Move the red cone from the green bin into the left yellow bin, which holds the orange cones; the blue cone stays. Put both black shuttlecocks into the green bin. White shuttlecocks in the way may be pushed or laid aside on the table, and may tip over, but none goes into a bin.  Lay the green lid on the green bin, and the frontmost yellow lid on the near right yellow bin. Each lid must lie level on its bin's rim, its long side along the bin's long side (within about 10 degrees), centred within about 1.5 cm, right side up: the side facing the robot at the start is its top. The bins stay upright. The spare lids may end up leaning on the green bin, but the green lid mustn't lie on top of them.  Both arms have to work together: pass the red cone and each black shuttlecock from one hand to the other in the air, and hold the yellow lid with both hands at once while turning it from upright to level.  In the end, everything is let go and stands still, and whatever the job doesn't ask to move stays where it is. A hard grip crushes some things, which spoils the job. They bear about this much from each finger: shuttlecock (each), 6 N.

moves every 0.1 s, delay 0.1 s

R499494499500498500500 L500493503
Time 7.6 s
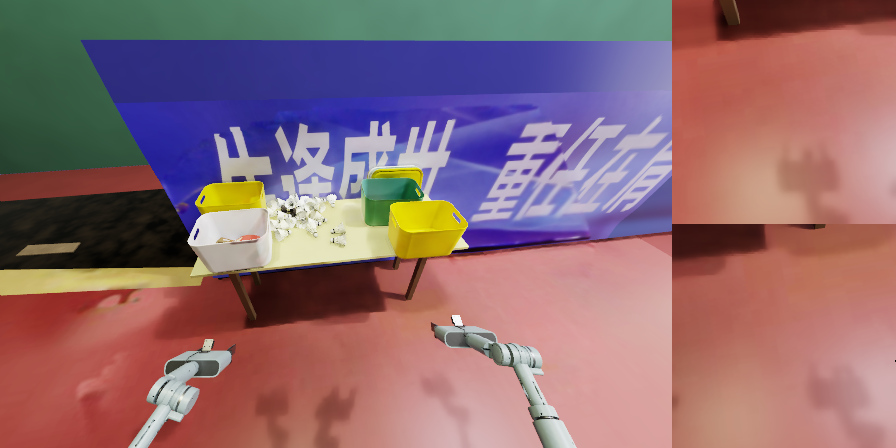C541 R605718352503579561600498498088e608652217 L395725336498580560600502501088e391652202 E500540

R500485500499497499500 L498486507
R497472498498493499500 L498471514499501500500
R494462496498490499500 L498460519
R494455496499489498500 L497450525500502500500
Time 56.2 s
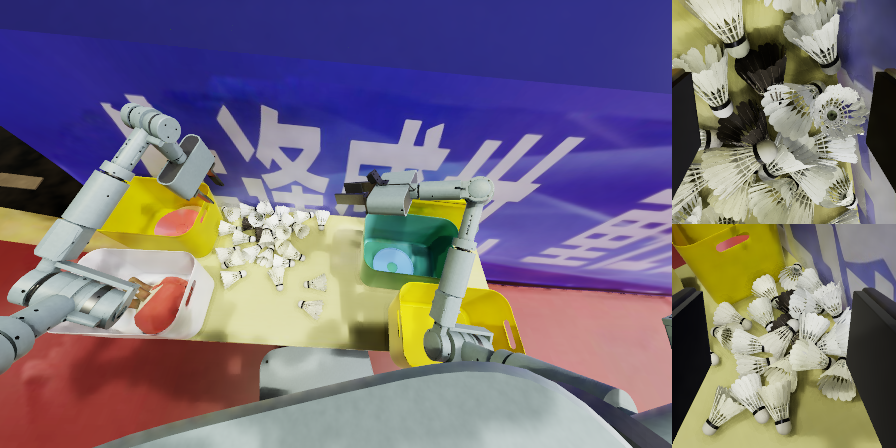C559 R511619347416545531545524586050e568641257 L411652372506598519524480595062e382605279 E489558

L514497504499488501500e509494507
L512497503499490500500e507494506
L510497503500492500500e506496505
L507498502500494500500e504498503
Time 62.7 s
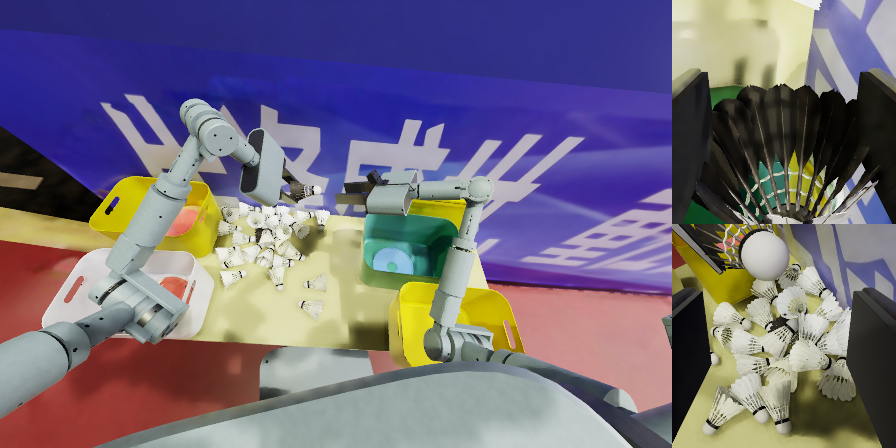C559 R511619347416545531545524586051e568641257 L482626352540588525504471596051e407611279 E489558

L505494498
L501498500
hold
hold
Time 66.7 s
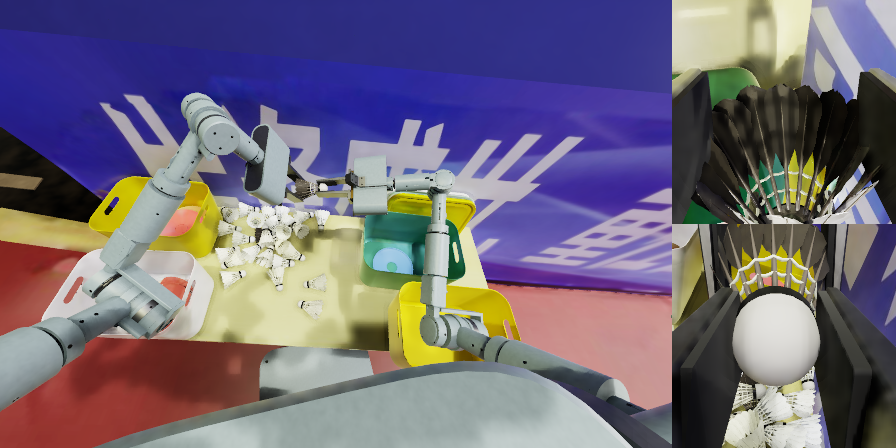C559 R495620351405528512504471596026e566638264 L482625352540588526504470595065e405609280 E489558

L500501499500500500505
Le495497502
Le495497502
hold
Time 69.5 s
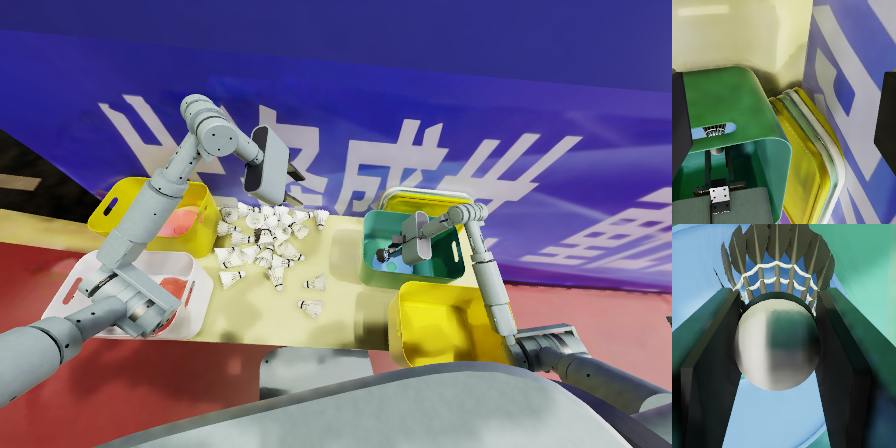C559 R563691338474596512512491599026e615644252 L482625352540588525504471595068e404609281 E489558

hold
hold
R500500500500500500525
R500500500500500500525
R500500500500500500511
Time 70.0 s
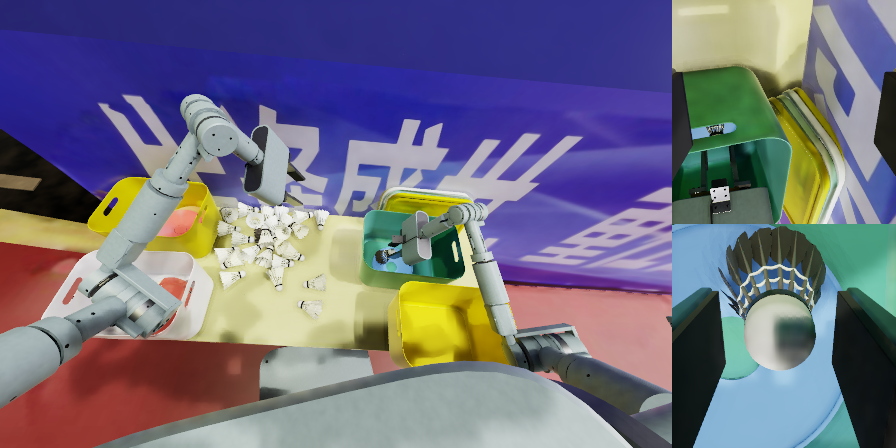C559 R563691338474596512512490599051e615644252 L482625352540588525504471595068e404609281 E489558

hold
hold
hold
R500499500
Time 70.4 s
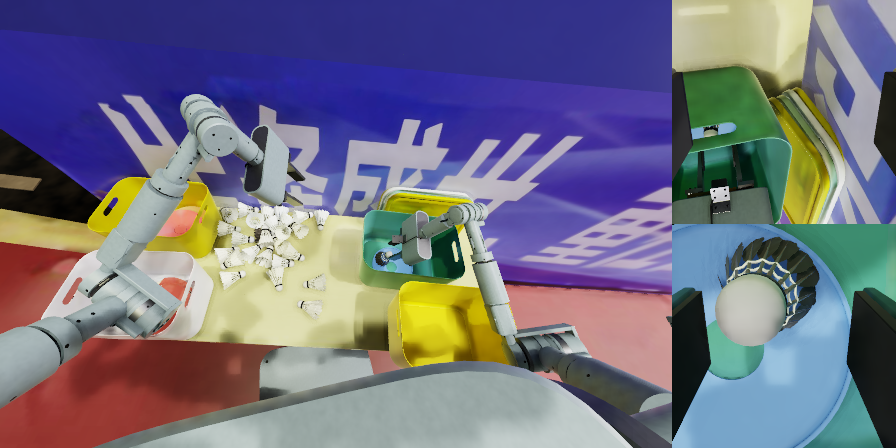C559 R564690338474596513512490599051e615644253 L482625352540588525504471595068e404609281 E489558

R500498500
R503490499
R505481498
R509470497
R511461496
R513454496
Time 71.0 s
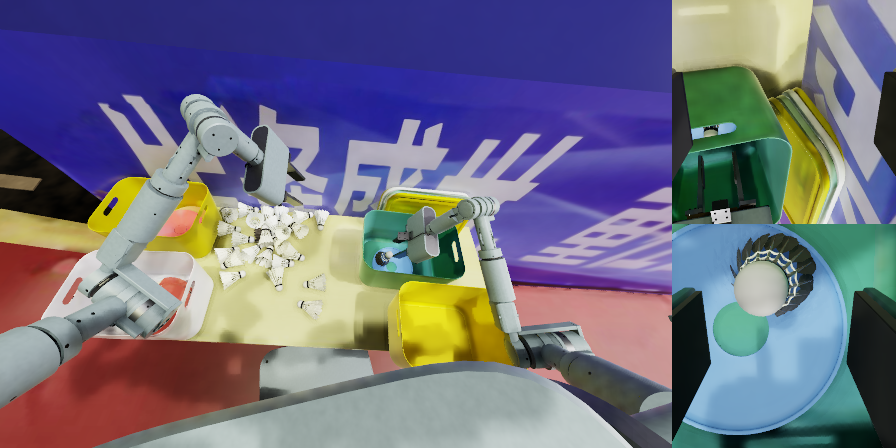C559 R567679336474596512512491599051e617643256 L482625352540588525504471595068e404609281 E489558

R513450496
R514449496
R514450496
R511461497
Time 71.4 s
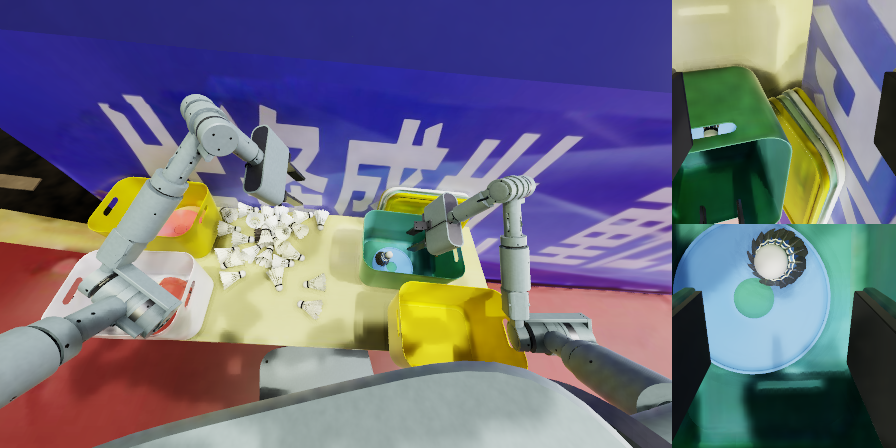C559 R573658333474596512512491599051e619640263 L482625352540588525504471595068e404609281 E489558

R507472499
R503486500
R501496501
hold
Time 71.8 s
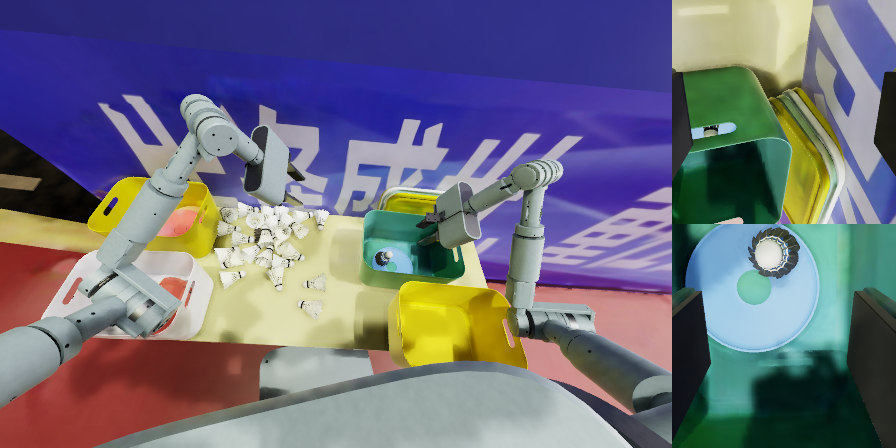C559 R575650333474596513512490599051e620638268 L482625352540588525504471595068e404609281 E489558

hold
L495507504499499501500e498500500
L481527513496497502500e492502498
L462552523492494502500e484506494
L442574526490491503500e478509491
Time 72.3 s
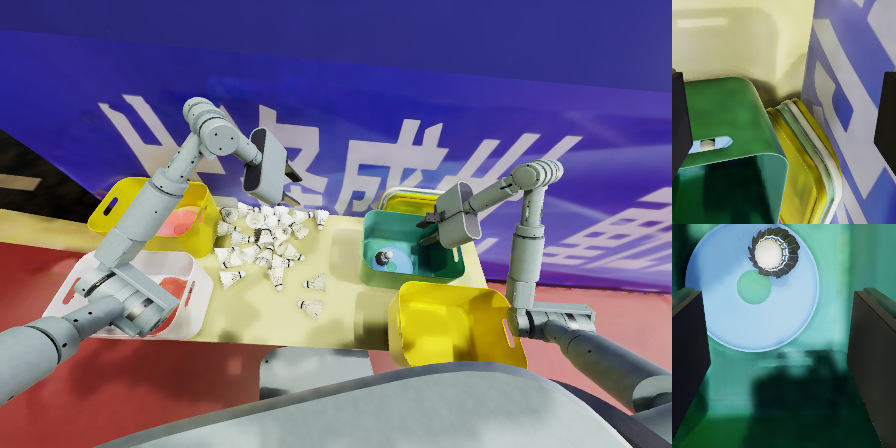C559 R575650333474596513512490599051e620638268 L475635358539589523500475597068e400609280 E489558

L426589523488490504500e474510488
L415596515487489504500e472509488
L412592505488488504500e472508487
L417582494490489503500e475507487
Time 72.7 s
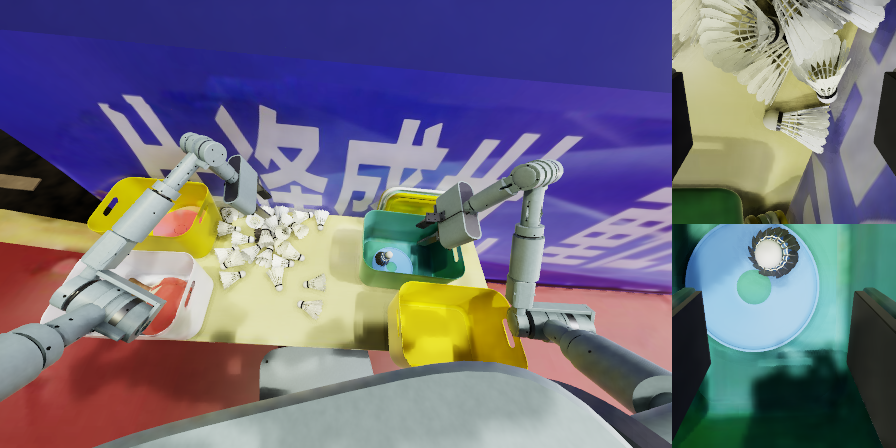C559 R575650333474596513512490599051e620638268 L442673366530595513486491599068e391613276 E489558

L433563490492491502500e481506489
L458539491495495502500e489503494
L484514496e496501498
L497503499
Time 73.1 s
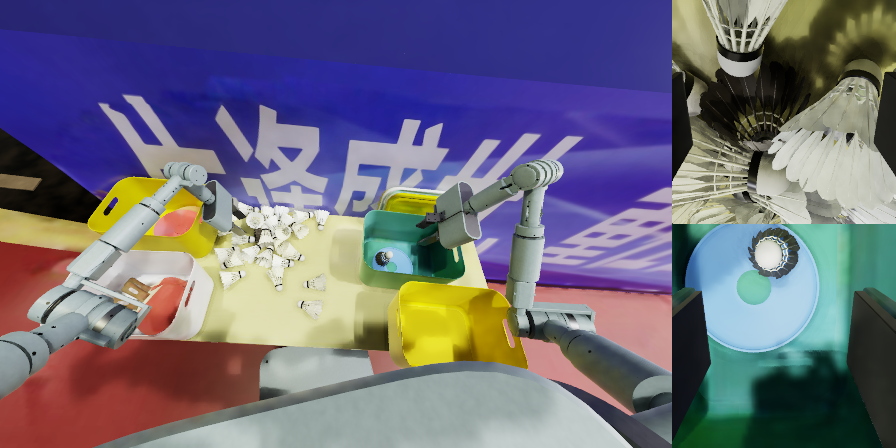C559 R575650333474596513512490599051e620638268 L422692363526596507477499597068e384614272 E489558

L500500499
hold
hold
hold
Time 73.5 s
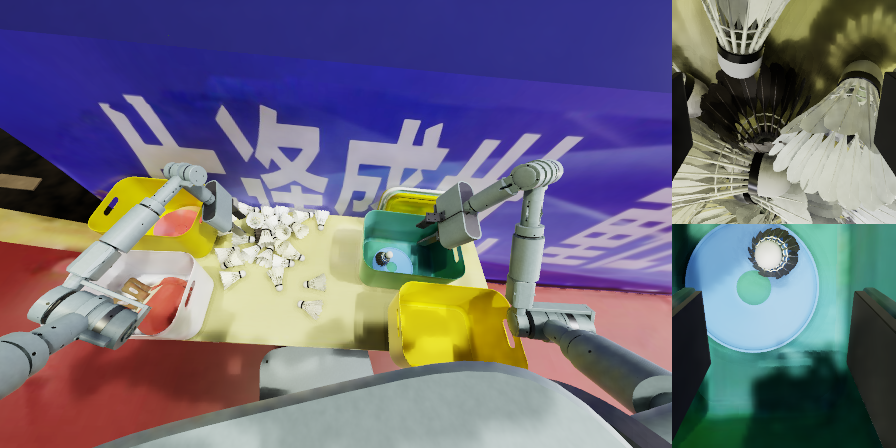C559 R575650333474596513512490599051e620638268 L423691363527596507478499597068e384615271 E489558

hold
L500502495500499498500e497505494
L498506482501499495500e488517479
L495508471501499493500e482525466
L495507474501498494500e485521470
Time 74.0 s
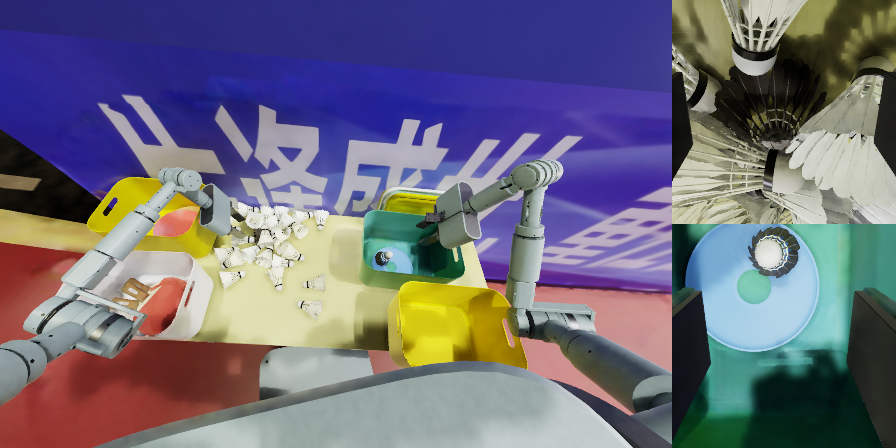C559 R575650333474596513512490599051e620638268 L422693357533594509476499597068e381619266 E489558

L497504488e493510485
L499502496
hold
hold
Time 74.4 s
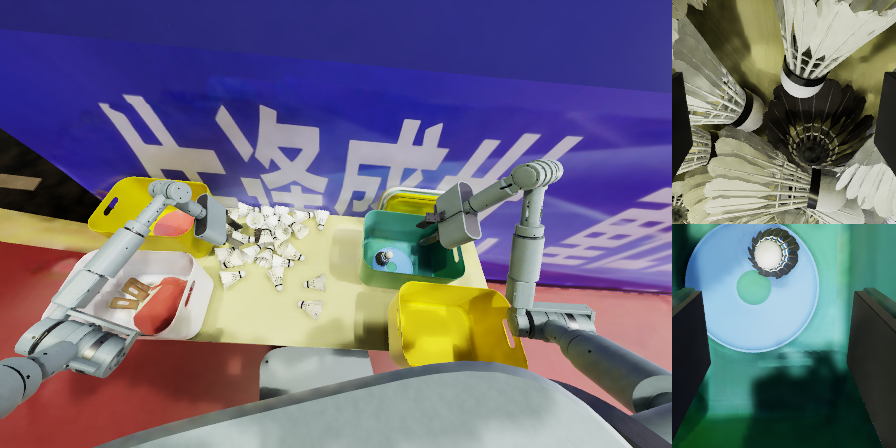C559 R575650333474596513512490599051e620638268 L422694353535593509476499597068e379623261 E489558

hold
L503504503500500499500e503499503
L511512511501500495500e509497508
L521520519502500492500e516495512
L526523521502499491500e520494515
L524521517502498492500e519494513
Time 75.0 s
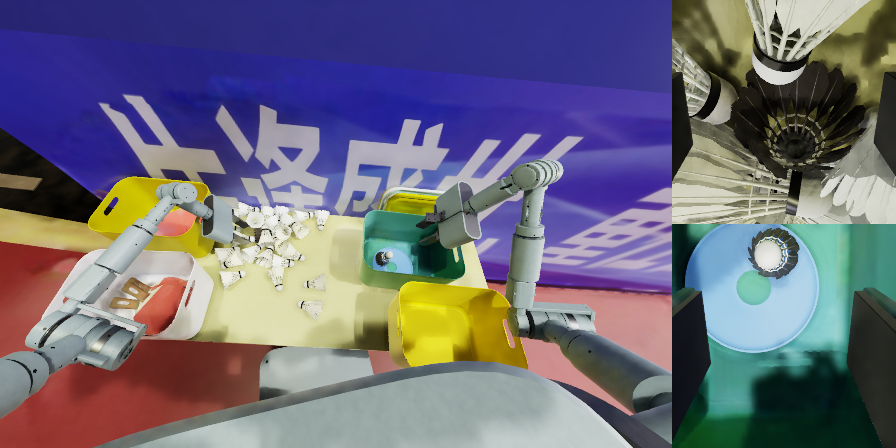C559 R575650333474596513512490599051e620638268 L429701360544589512475499597068e383622264 E489558

L516514511501498494500e513496508
L507505504e506498504
L502500501
hold
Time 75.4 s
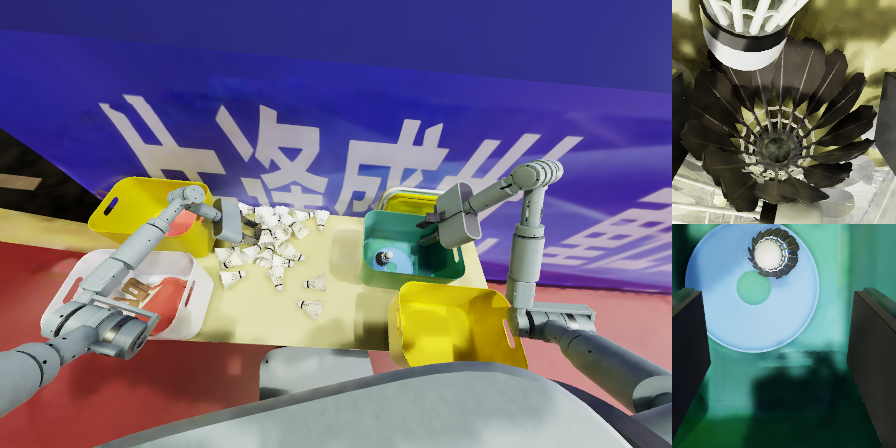C559 R575650333474596513512490599051e620638268 L433705363548587514473500596068e387621267 E489558

hold
hold
L500500500500501500486
L500500500500500500486
L500499501501500500494
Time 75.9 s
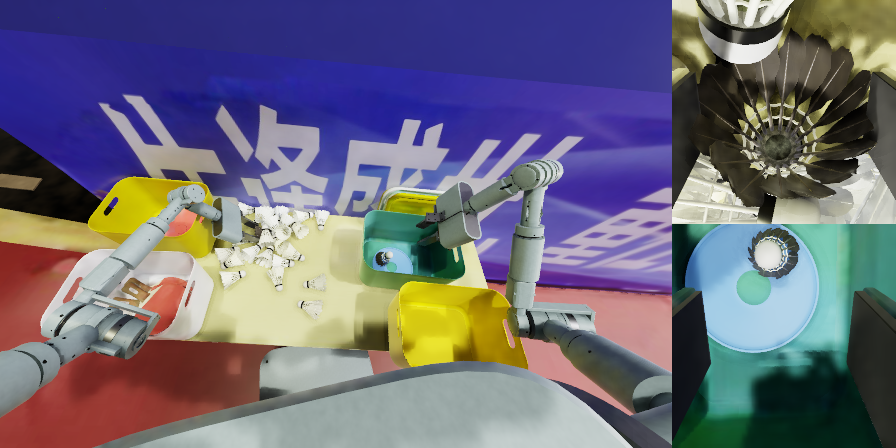C559 R575650333474596513512490599051e620638268 L433705363548586514474499596056e387621267 E489558

hold
hold
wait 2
L499498499
L498496499
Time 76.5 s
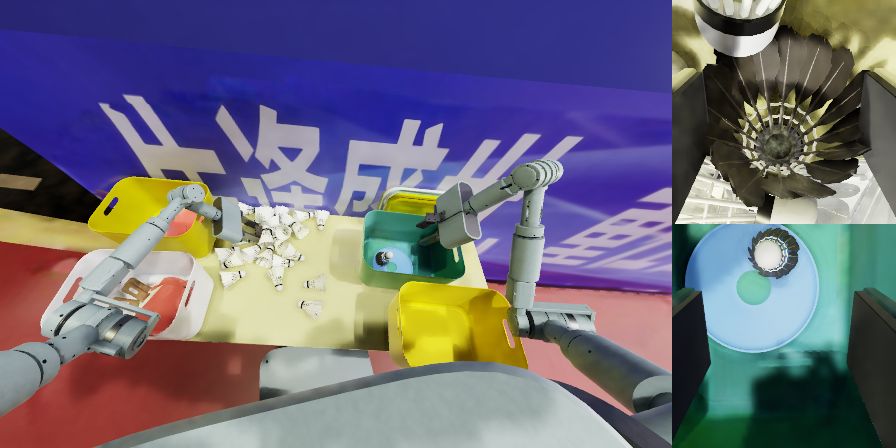C559 R575650333474596513512490599051e620638268 L433704363548586514474498597054e386621267 E489558

L495491499
L492486498
L492479498501501501500
L492475498502502502500
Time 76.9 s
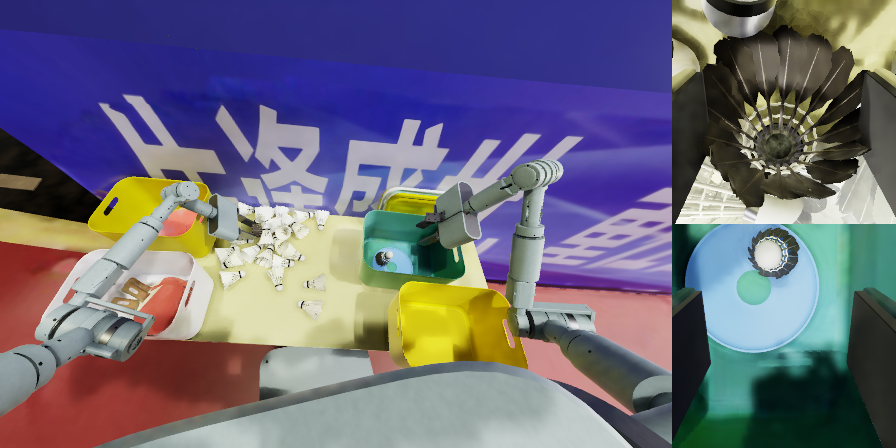C559 R575650333474596513512490599051e620638268 L430698363548586514474498597054e384621265 E489558

L494469499503503502500
L496465499503503501500
L504463499503503502500
L512462498504504502500
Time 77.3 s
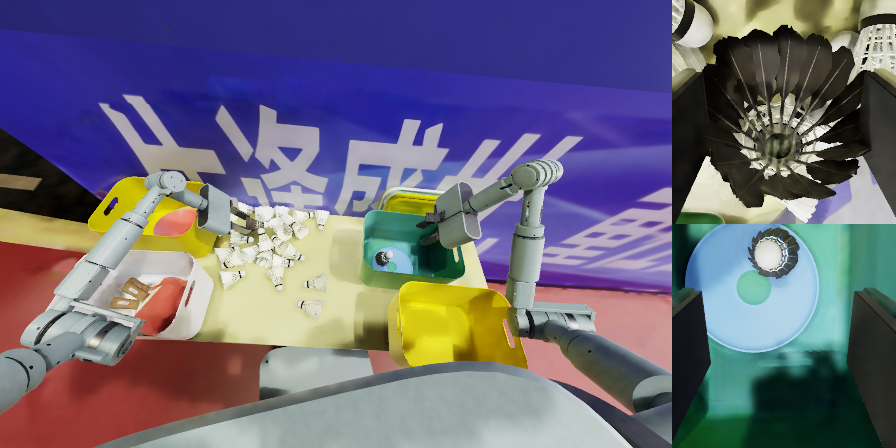C559 R575650333474596513512490599051e620638268 L429684362546587516478494597054e380621264 E489558

L525461496505505502500
L534460495505505503500
L539460494505505503500
L540459494504505502500
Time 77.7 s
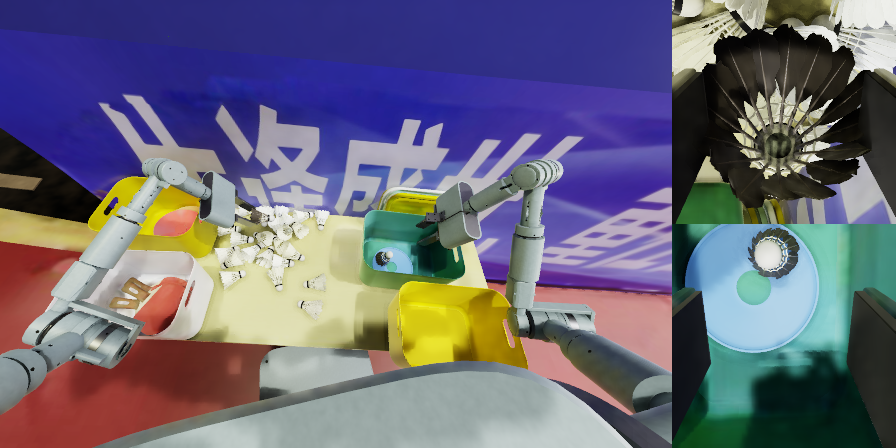C559 R575650333474596513512490599051e620638268 L442667359544588518486487598054e382621265 E489558

L540459494504505502500
L541458496505505502500
L541459495505505502500
L540458495505505502500
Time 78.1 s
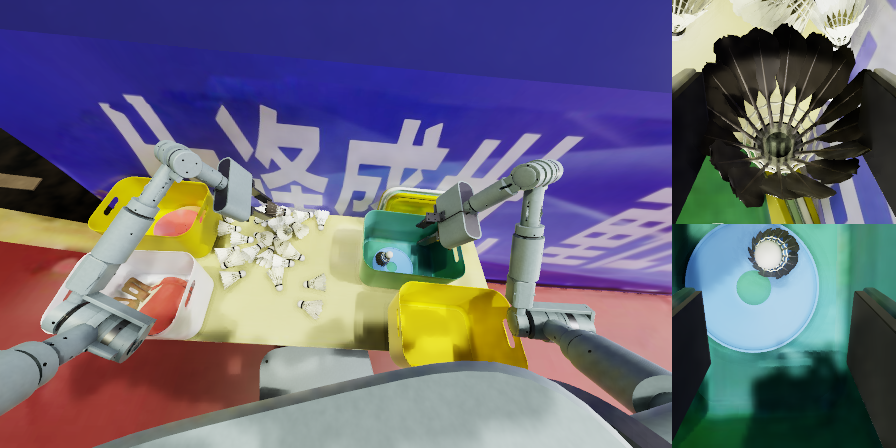C559 R575650333474596513512490599051e620638268 L458651356543588520493481598054e389618270 E489558

L540458494505505502500
L541457495505505502500
L539460495505505502500
L536462495505504502500
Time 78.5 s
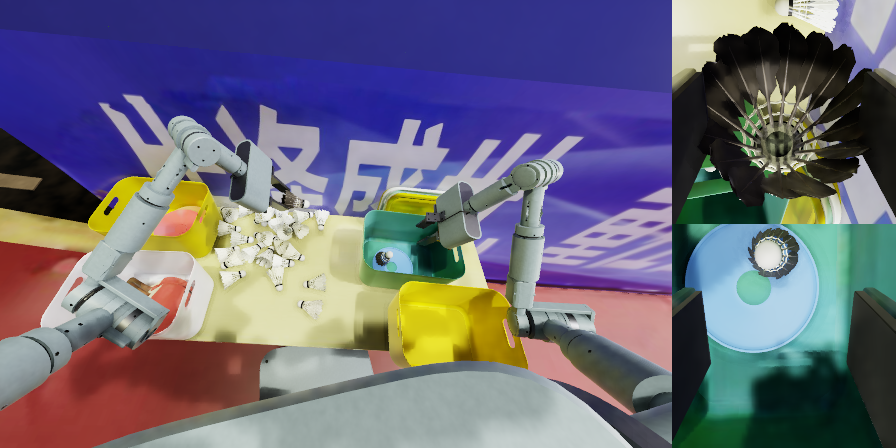C559 R575650333474596513512490599051e620638268 L475633354541588523500474597054e398612277 E489558

L526473496503503502500
L517482498502502501500e505486511
L508491500e499492506
L501498500
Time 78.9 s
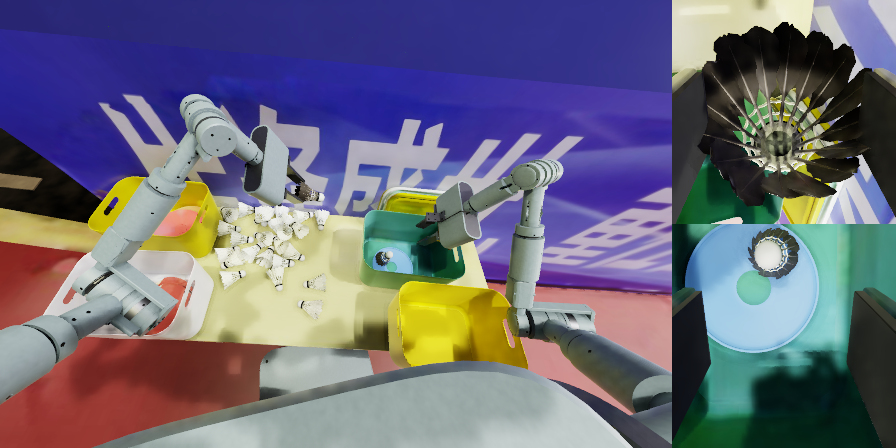C559 R575650333474596513512490599051e620638268 L483625352541588525504471596054e402608281 E489558

hold
hold
R481499505501496506500e490503500
R434492515504488522500e464508499
R383476524507482540500e435512497
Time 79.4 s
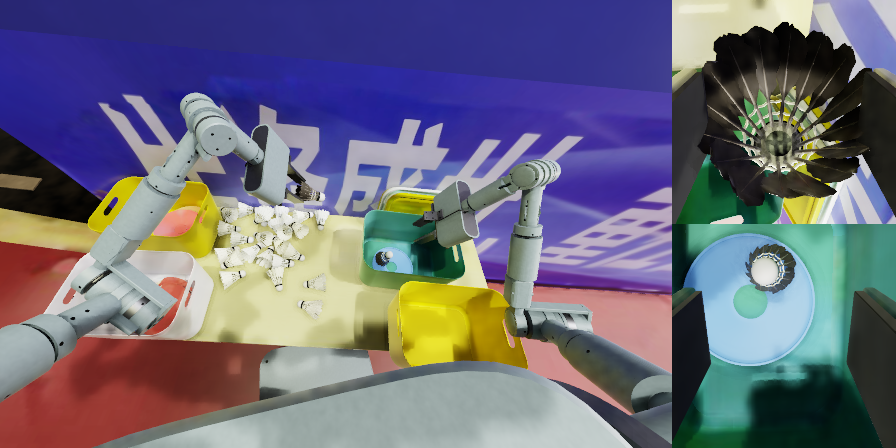C559 R563649337460590514506488599051e611639268 L483625352541588525504471596054e402607282 E489558

R357454526510482551500e415509493
R362437524511487553500e410503489
R392436520508494546500e423497487
R436456512504498530500e450495490
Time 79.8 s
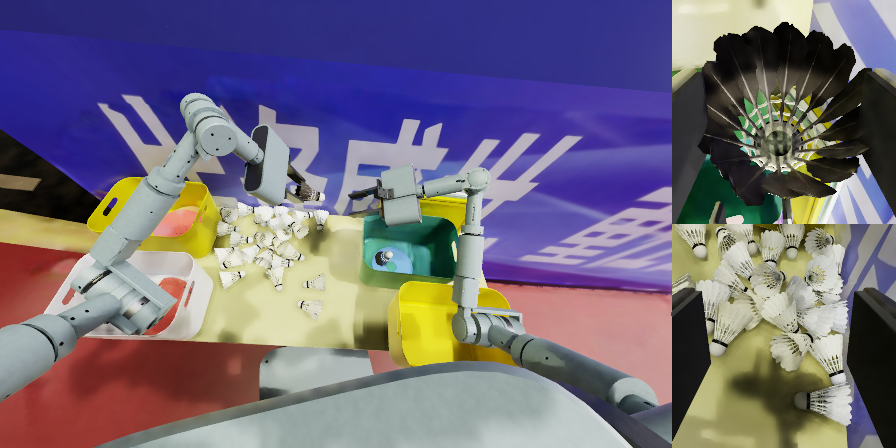C559 R509626348408538512501472596051e584641265 L482625352541588525504471596054e402607281 E489558

R476483504501500512500e480497496
R495497500
hold
hold
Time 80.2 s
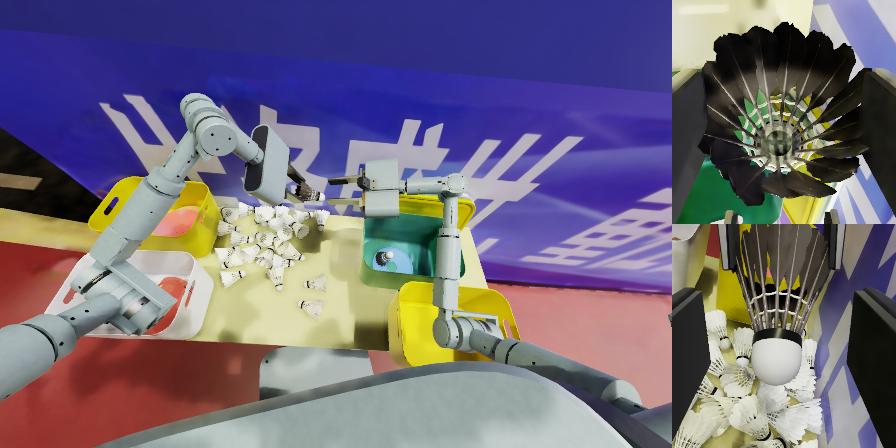C559 R503621350405528513504471596051e574641263 L483625352541588525504471596054e402607282 E489558

hold
R492512504e497500500
R476534510e492500495
R472541509e491500495
R485522502e494499498
R496504500
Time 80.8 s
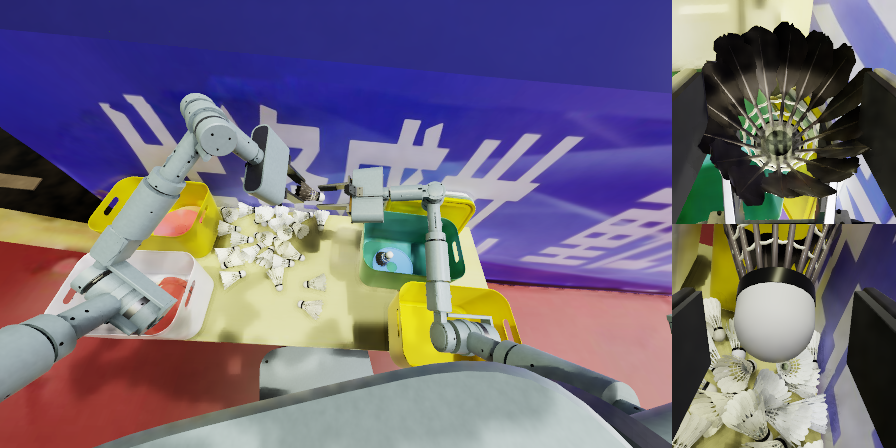C559 R495633353405528513505472596051e572641261 L482625352541588525504471596054e402607282 E489558

hold
hold
hold
R500500500500499500472
R500500500500500500472
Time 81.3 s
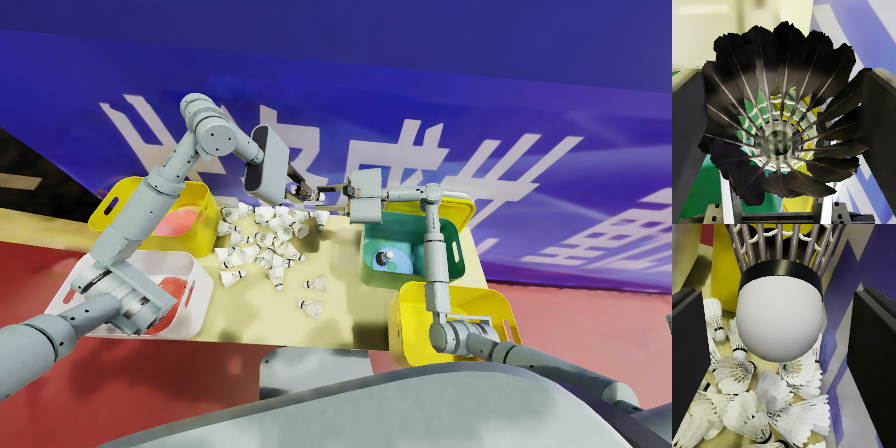C559 R495633353405528512504471596037e572641261 L483625352541588525504471596054e402607282 E489558

R500500500500500500488
hold
hold
hold
L500500500500500500514
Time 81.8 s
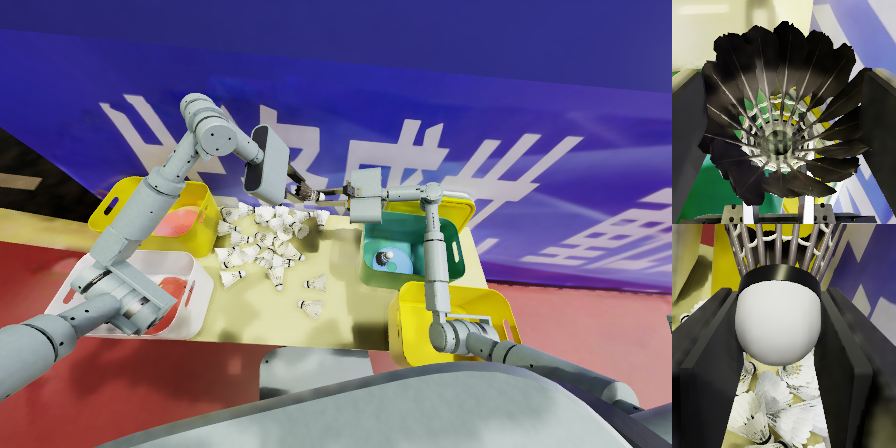C559 R495633353405528513504471596026e572641261 L483625352541588525504471596054e402607282 E489558

L500500500500500500514
hold
hold
hold
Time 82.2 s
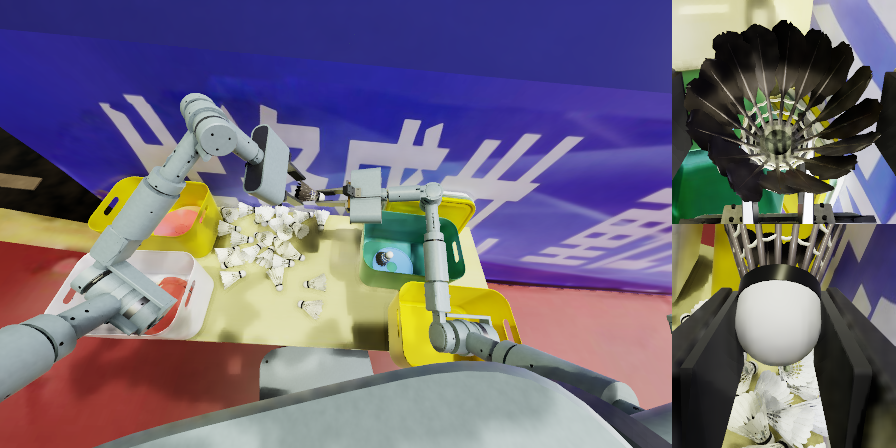C559 R495633353405528512504471596026e572641261 L483625352541588525504471596068e402607282 E489558

hold
hold
hold
hold
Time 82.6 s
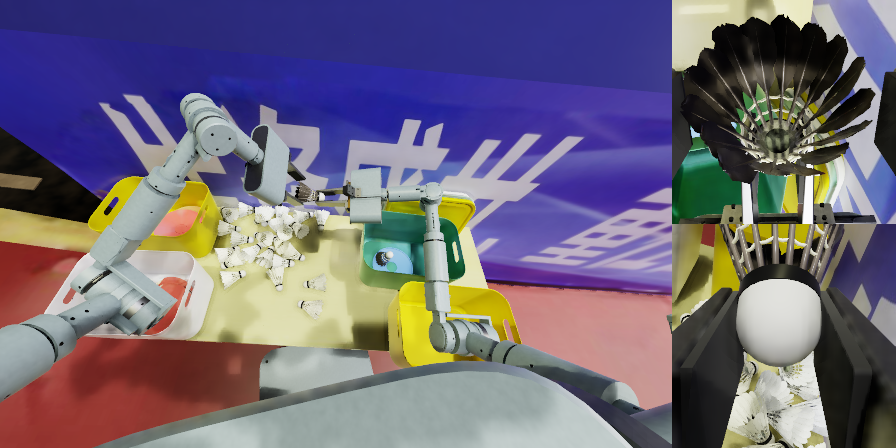C559 R495633353405528512504471596026e574641262 L483625352541588525504471596068e402607281 E489558

R513506500499501497500e508502500
R547521499498502489500e528507499
R589537495497504480500e553510497
R623545489496507473500e573510492
R641543479494509468500e585505488
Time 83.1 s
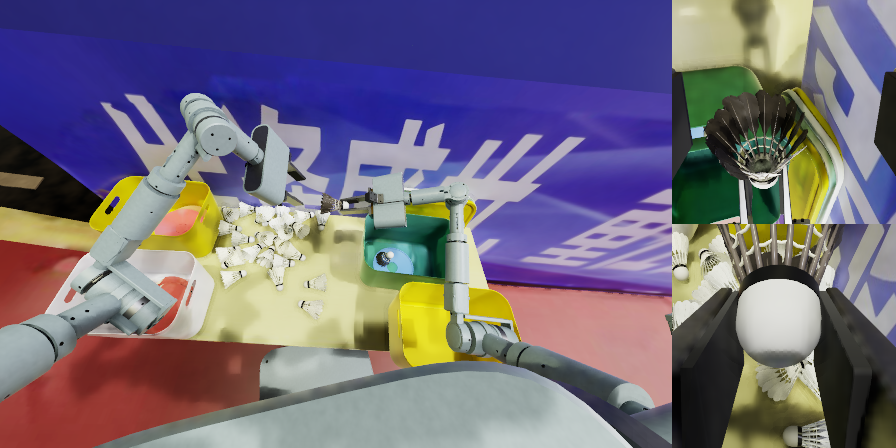C558 R525651353415552513500476597026e590648265 L480630355540588526502471596068e401613283 E489558

R644532472493510466500e588497486
R631519468494509467500e580490486
R605507471495508473500e564487488
R563501481497506484500e539490492
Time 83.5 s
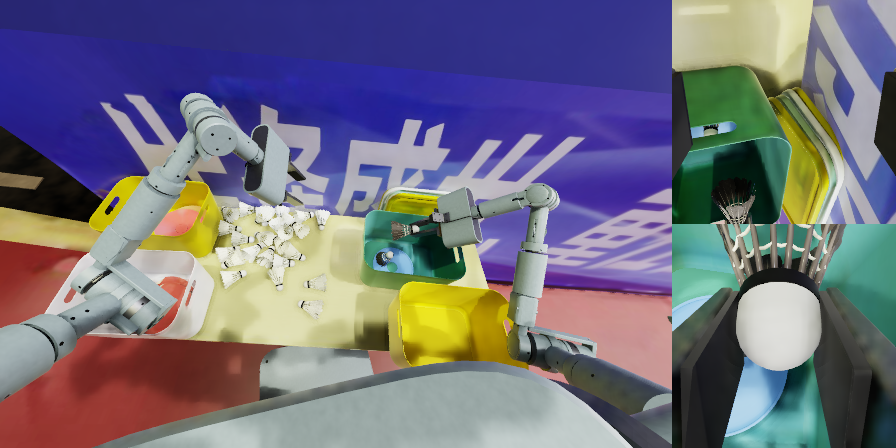C559 R581655336450585516506485599026e620642255 L483625352541588525504471596068e402607282 E489558

R525500493499502494500e515496496
R505500498
hold
hold
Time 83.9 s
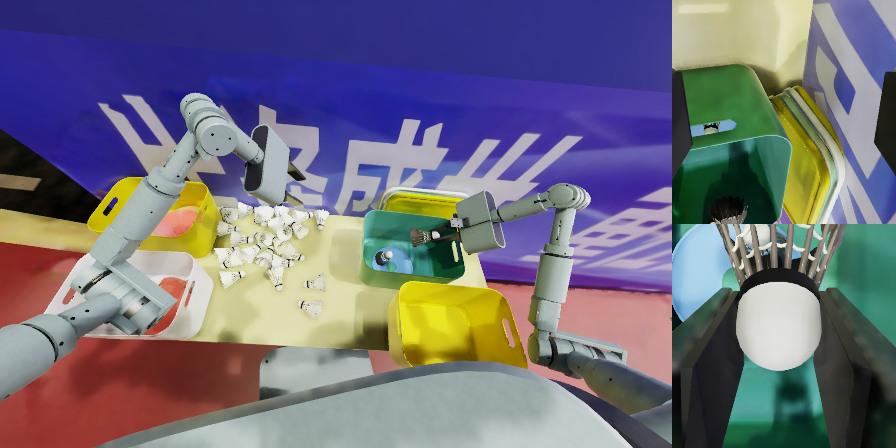C559 R587655334455588516507485599026e628640253 L483625352541588525504471596068e402607282 E489558

hold
R499508502499501498500e501500500
R499528506497503493500e503500498
R500552507495505487500e506500495
R503566505495505483500e508500494
R507569501496503482500e508499493
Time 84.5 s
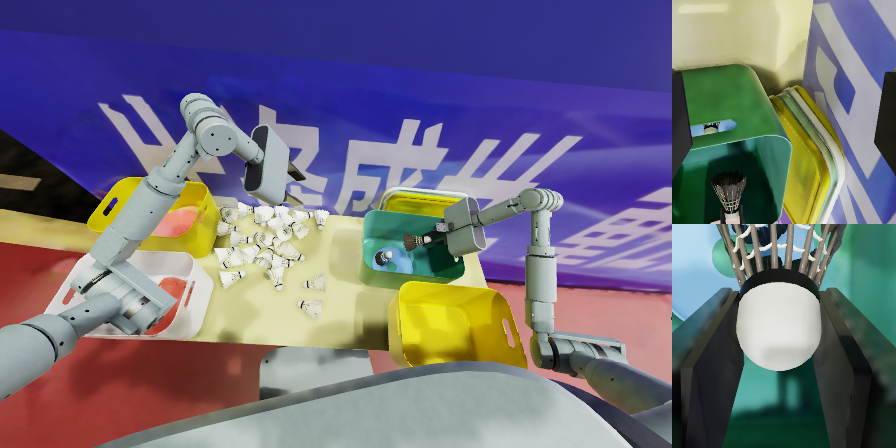C559 R587674337471595514511489599026e629640252 L483625352541588525504471596068e402607282 E489558

R510560497497502484500e508499494
R508538496499501489500e506499496
R504515498500500495500e503500498
R500503499
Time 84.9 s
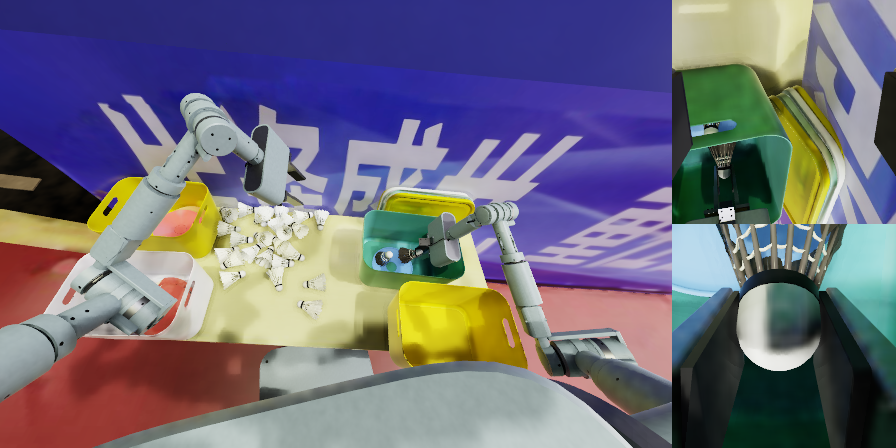C559 R589691336487598512511490599026e631640250 L483625352541588525504471596068e402607282 E489558

hold
hold
hold
R500500500500500500540
R500500500500500500540
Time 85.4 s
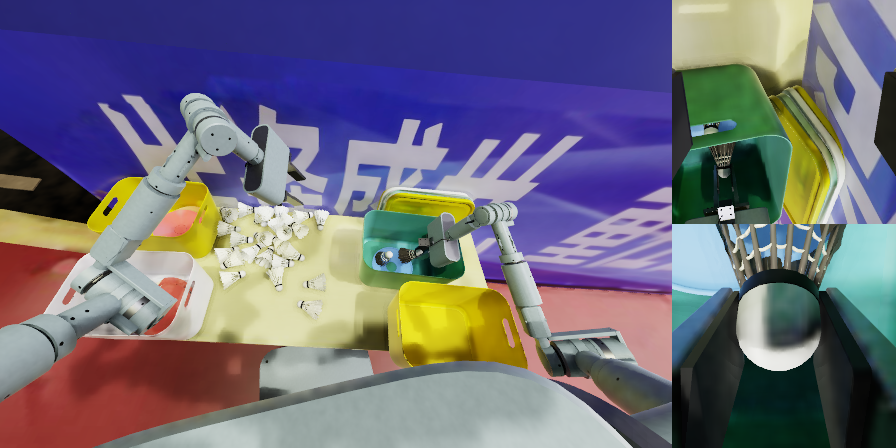C559 R590691336487598512511490599041e631639250 L483625352541588525504471596068e402607282 E489558

R500500500500500500540
R500500500500500500526
R500501500500500500512
hold
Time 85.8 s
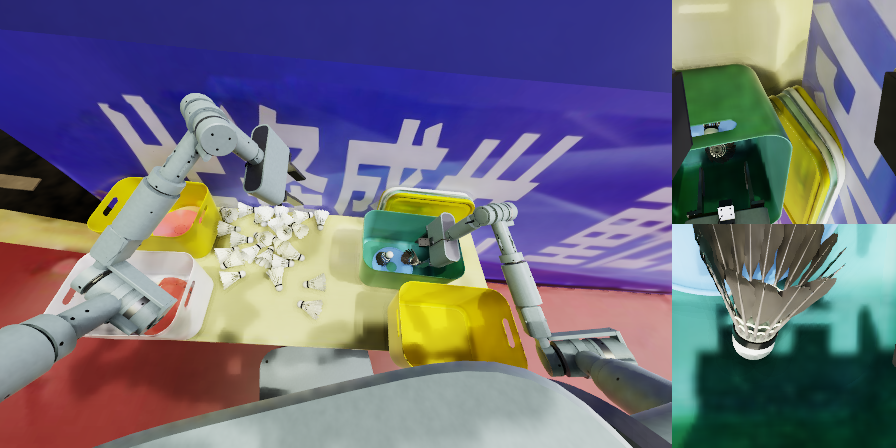C559 R590691336487598512511490599088e631639250 L483625352541588525504471596068e402607282 E489558

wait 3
R500499500
R500498500
R502490499
R503481498
R504469497
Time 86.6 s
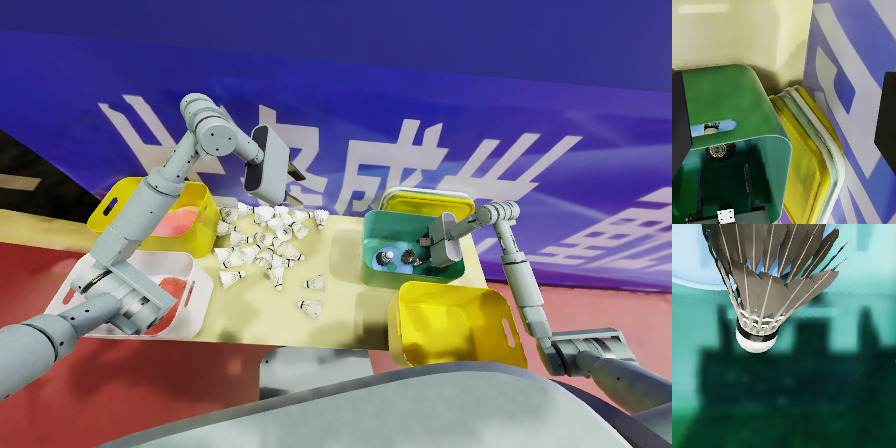C559 R590688335487599511511490599088e632639251 L483625352541588525504471596068e402607282 E489558

R505460496
R506453497
R507450497
R507449497
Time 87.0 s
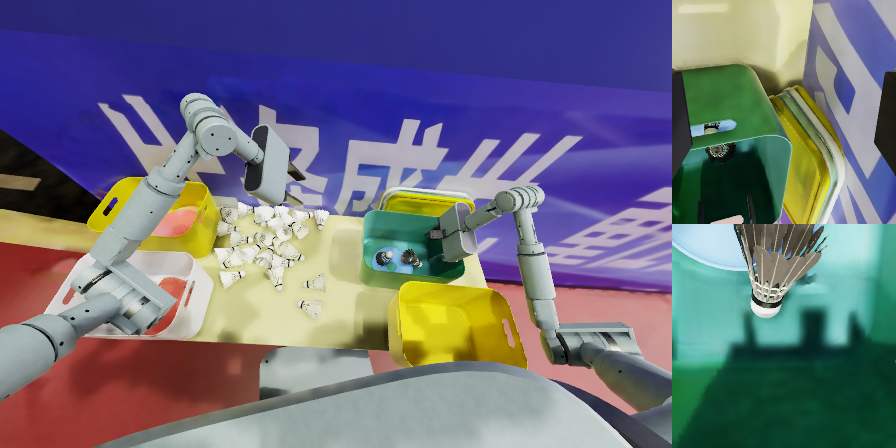C559 R593669333487599511511490599088e634636257 L483625352541588525504471596068e402607282 E489558

R507448496
R505459498
R504472499
R501486500
